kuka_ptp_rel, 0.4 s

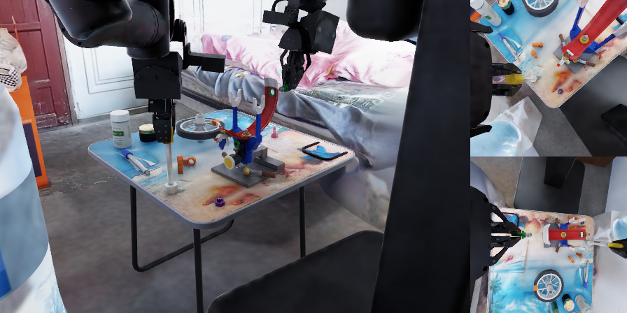R joints -67 -57 91 -127 -28 59 42, 351 -153 198, -1 25 -97, 100 4 0, 7. L joints -43 55 -73 -110 -30 11 -79, 383 208 144, 0 -1 -100, -72 69 -1, 24. Camera -349 657 461, 69 -61 -40, -66 -75 0

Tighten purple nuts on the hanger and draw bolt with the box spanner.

R: GRIP(0.0)
L: PTP_REL {A1 0.14, A2 -0.08, A3 0.16, A4 -0.02, A5 0.22, A6 1.43, A7 -0.04}
L: GRIP(0.0)
